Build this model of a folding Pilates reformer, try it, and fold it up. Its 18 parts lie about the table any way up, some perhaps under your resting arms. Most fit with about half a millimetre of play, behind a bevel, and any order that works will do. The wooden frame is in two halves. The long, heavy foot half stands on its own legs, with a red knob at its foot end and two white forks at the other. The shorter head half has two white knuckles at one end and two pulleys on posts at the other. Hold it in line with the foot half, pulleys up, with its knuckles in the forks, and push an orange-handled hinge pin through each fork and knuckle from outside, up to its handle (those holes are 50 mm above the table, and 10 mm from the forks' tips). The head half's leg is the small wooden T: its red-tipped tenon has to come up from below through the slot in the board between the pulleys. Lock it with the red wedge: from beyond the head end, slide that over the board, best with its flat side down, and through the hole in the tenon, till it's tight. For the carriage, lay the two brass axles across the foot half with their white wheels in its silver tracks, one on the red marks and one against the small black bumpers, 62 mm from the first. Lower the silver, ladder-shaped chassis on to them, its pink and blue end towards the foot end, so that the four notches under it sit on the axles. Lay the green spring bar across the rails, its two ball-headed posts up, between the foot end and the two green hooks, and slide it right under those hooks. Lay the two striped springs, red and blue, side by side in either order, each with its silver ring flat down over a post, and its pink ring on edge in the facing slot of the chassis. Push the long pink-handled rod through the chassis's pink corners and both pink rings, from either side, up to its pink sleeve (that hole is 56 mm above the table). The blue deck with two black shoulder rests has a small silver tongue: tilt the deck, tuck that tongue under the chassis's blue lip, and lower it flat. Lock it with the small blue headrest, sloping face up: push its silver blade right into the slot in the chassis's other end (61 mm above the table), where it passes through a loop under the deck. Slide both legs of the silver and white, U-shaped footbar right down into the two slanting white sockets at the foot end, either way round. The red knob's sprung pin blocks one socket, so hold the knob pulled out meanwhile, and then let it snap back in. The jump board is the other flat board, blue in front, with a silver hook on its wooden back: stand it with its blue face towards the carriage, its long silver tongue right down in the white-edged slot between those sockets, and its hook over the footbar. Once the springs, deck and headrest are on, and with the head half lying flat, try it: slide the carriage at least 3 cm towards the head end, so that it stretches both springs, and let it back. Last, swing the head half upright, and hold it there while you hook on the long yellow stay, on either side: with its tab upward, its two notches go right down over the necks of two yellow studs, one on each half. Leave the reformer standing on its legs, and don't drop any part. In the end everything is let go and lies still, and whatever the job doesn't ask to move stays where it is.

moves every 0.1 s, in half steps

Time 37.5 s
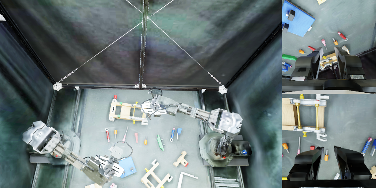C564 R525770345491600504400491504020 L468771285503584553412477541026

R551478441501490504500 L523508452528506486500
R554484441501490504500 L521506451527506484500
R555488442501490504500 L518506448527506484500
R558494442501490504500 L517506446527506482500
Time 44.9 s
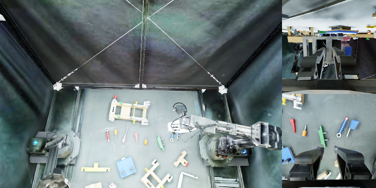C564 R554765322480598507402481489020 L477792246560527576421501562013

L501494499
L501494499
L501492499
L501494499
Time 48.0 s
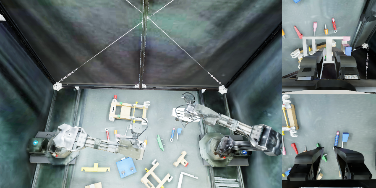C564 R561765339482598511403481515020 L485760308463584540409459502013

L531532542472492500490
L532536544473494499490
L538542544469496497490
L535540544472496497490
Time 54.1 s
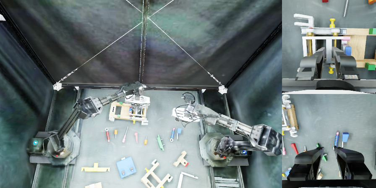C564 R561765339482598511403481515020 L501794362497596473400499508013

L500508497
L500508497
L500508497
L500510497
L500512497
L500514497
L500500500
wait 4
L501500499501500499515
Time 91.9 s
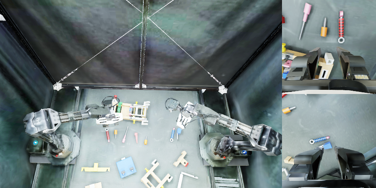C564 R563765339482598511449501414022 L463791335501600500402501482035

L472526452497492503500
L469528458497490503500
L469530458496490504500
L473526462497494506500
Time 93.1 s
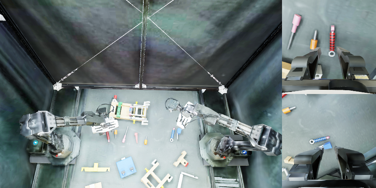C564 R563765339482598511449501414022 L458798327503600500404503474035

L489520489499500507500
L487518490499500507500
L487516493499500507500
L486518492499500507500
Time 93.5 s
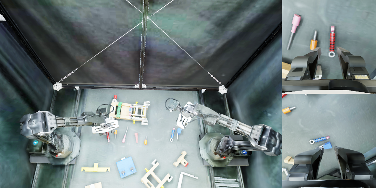C564 R563765339482598511449501414022 L457798327502600500404502474035

L487516490497500506500
L490512493
L496508496
L497504497
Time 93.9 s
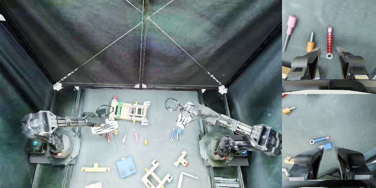C564 R563765339482598511449501414022 L456800326500600499404500474035

L497502497
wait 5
L500516500
L500534500501502501500
L500542500
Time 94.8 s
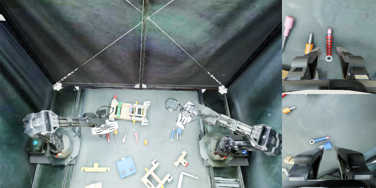C564 R563765339482598511449501414022 L456804325500600499403500474035

L501538499
L499526499
L499516501
L499508501
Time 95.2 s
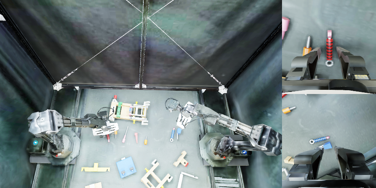C564 R563765339482598511449501414022 L456808325500600499403500474035

L499504501
hold
hold
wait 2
L497502500499498501470
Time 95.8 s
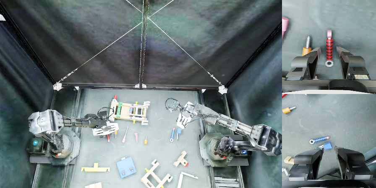C564 R563765339482598511449501414022 L456808325499600499403499475029

L500502500500498500470
L500500500500500500483
L500500500500500500493
L497500500500500500493
L500500500500500500493
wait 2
L500490500
L500484500
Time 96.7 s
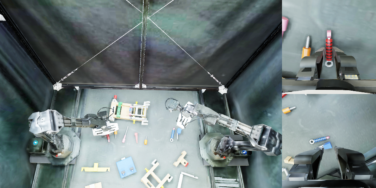C564 R563765339482598511449501414022 L456808325499600499403499474013

L500468500
L504456504
L510448504
L510446504
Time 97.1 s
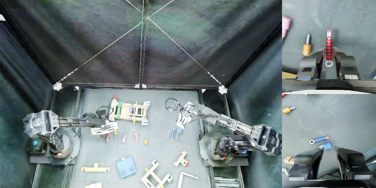C564 R563765339482598511449501414022 L455801325498600499403498474013

L510462504
L510478504
L511488503
L513492504
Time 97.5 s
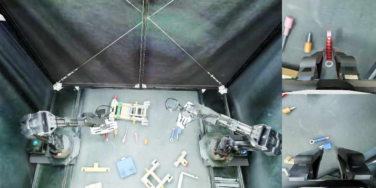C564 R563765339482598511449501414022 L455799325498600499403498474013

L513492504
L511492503
L508492503
L503496500
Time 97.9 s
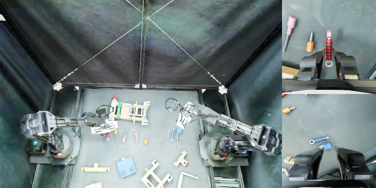C564 R563765339482598511449501414022 L456798325499600499403499474013

hold
hold
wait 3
L518492516500484500490
L534486531500470500490
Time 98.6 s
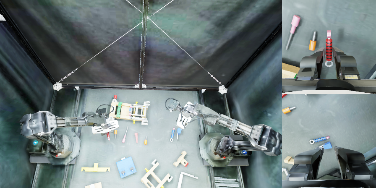C564 R563765339482598511449501414022 L458797326500600500405500469013

L544482547499460501490
L542482554499456501490
L540482554499454501490
L540482554500456500490
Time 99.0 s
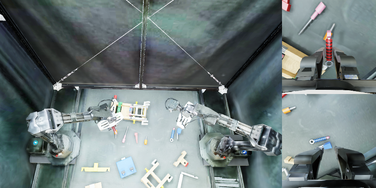C564 R563765339482598511449501414022 L466793335500600500416500446013

L537482554499456501490
L535482558499456501490
L532480561500456500490
L531482559500456500490
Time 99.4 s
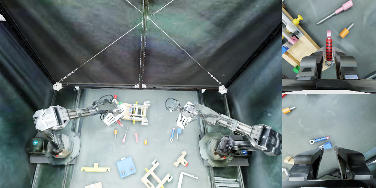C564 R563765339482598511449501414022 L473790344500600500434500425013

L530482561500456500490
L525482562499456501490
L523482562499456501490
L521482564500456500490
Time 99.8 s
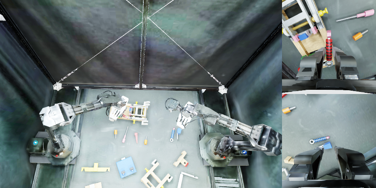C564 R563765339482598511449501414022 L478786354500600500457500410013

L518482564500456500490
L516484561500458500490
L508488545500472500490
L506498537500476500490
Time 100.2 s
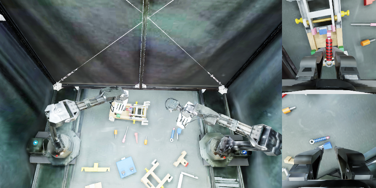C564 R563765339482598511449501414022 L481784363500600500477500403013

L504506535500476500490
L503510534500478500490
L500508528500484500490
L499510518500492500490
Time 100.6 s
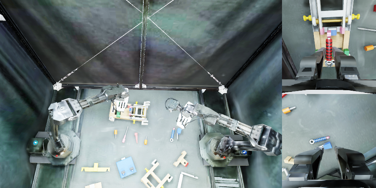C564 R563765339482598511449501414022 L482786367500600500488500401013

L497512511
L496514507
L496518507
L493520507
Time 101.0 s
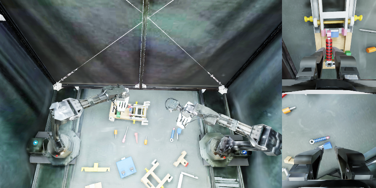C564 R563765339482598511449501414022 L483788368500600500488500401013

L492518506
L489514503
L490508501
L490506501
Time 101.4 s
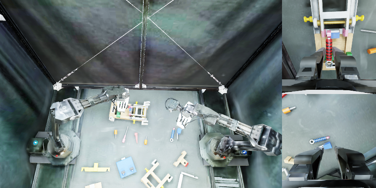C564 R563765339482598511449501414022 L483789368500600500488500401013

L490506501
L489506503
L492506503
L493504501
L494502500
hold
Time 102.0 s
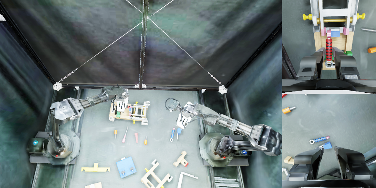C564 R563765339482598511449501414022 L482790368499600500489500401013

hold
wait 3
L503498500501498504490
L503498500500498508490
L507496501501500507490
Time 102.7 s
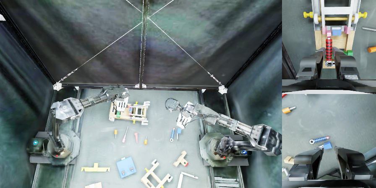C564 R563765339482598511449501414022 L481790369497600500491499400013

L507498499
L510502496
L507506496
L507508499
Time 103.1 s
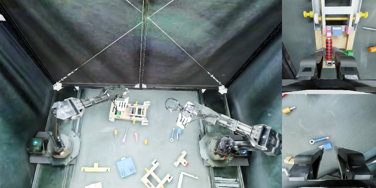C564 R563765339482598511449501414022 L481790369496600500491500400013

L507510496
L506510497
L504512496
L504514496
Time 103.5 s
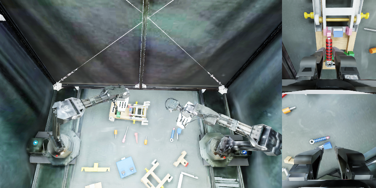C564 R563765339482598511449501414022 L482791369496600500491500400013

L503518494
L503520494
L501522493
L503518494
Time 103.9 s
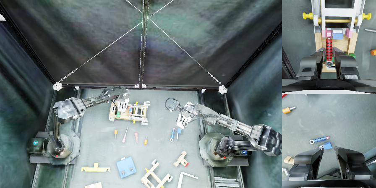C564 R563765339482598511449501414022 L482794369496600500491500400013

L503514494
L501512493
L501510496
L503510494
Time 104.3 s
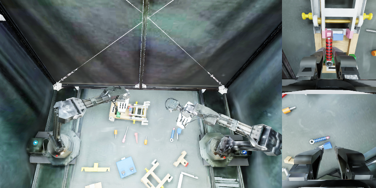C564 R563765339482598511449501414022 L482795369496600500491500400013

L503510494
L503510494
L501510496
L500510494
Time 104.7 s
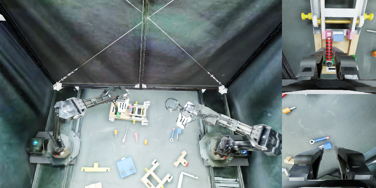C564 R563765339482598511449501414022 L482796369496600500491500400013

L501510493
L501510496
L500510494
L500510494
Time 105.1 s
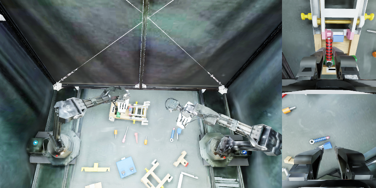C564 R563765339482598511449501414022 L482796369496600501491500400013

L500508497
L501508493
L501508496
L500506497
L500506494
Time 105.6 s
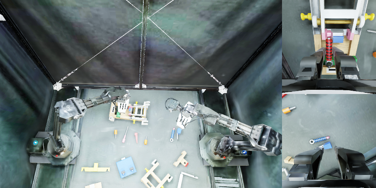C564 R563765339482598511449501414022 L482796369496600501490500400013

L500500500500500500490
L500500500
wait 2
L497500500500500500514
L497500500500500500512
L500500500500500500509
hold
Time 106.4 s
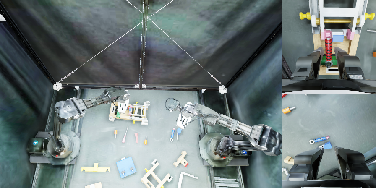C564 R563765339482598511449501414022 L482797369496600501490500400023

hold
L501496501
hold
L503496503
hold
hold
hold
L501496501
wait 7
R497512494499514499500 L499488499
R493524487496530496500 L500476500
R492534483494538494500 L501460499
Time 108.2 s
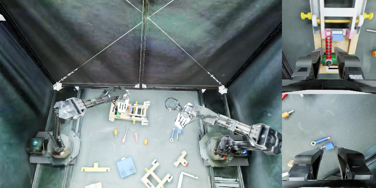C564 R562767338484598511439499421022 L482794369496600501490500400023

R493538479496538493500 L503448500
R493540479497538494500 L501446499
R494540477499540493500 L503448497
R496540479500540494500 L503468497
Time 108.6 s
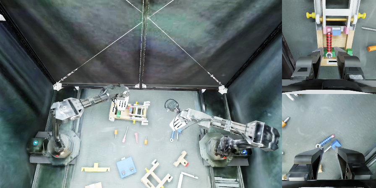C564 R560773335491599513420500440022 L482786369496600501491501400023

R497542477500540494500 L503484497
R497540477501538496500 L503494497
R499540476503538494500 L501496499
R500540477504540496500 L503498497
